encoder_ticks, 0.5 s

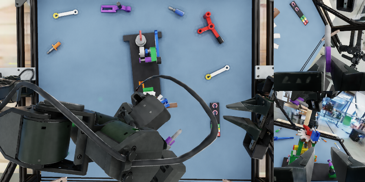R joints 41 38 31 -6 49 -10, -56 -203 286, 15 98 -12, 94 -10 34, 23. L joints -9 112 122 -54 13 -67, -123 -44 324, -34 -67 -66, -46 -49 74, 6. Camera 4 2 697, -2 3 -100, 0 -100 -3
2518,2475,2395,1977,2611,1939,23,1945,3325,3437,1438,2197,1284,6

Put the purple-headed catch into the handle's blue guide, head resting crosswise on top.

2518,2475,2395,1977,2611,1939,24,2032,3361,3486,1420,2415,1075,0
